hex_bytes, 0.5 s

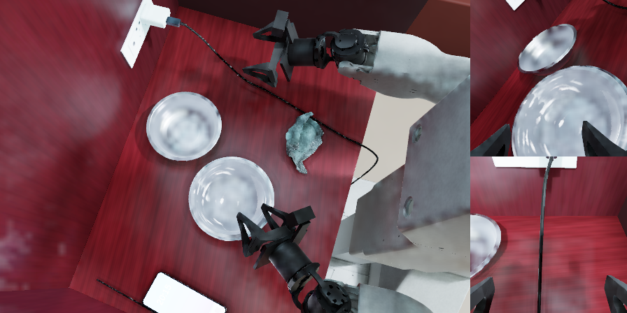R 40 702 478, -89 37 24, 26 0 96, 89. L 36 712 119, -54 32 78, 79 50 34, 59. Camera 835, 0 95 32, 100 0 0

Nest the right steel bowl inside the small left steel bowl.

8008008008008008000286635DB76CA0D78A55655B
